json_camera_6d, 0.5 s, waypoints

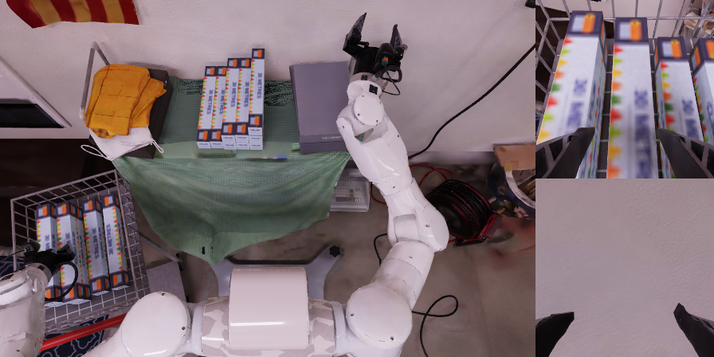R 273 -379 850, 25 -94 21, 94 29 20, 88. L -636 218 1040, -18 -25 95, 96 -27 11, 58. Camera 1024, 0 -38 -93
{"right": {"position": [0.273, -0.379, 0.850], "rotation": [0.248, -0.149, -0.957, 0.935, 0.294, 0.197], "gripper": 0.088}, "left": {"position": [-0.636, 0.218, 1.040], "rotation": [-0.231, -0.930, -0.286, 0.955, -0.273, 0.113], "gripper": 0.058}}

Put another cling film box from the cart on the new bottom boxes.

{"right": {"position": [0.273, -0.379, 0.850], "rotation": [0.248, -0.149, -0.957, 0.935, 0.294, 0.197], "gripper": 0.088}, "left": {"position": [-0.633, 0.231, 1.074], "rotation": [-0.231, -0.930, -0.286, 0.956, -0.272, 0.112], "gripper": 0.057}}
